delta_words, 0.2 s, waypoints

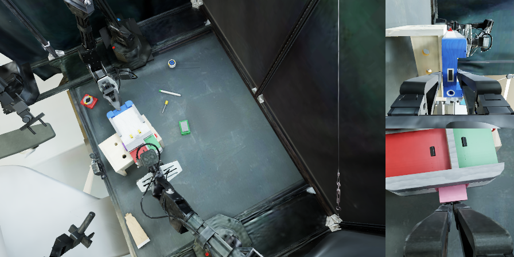R -134 904 152, -30 74 60, 88 -1 47, 0. L -282 896 358, 55 1 -83, 1 -100 -1, 22. Camera 1037, 0 95 30, 100 0 0

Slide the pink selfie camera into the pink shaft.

R right 3 up 2 away 4 tipaway 1 cw 1 L right 4 down 1 near 1 ccw 1 close 22
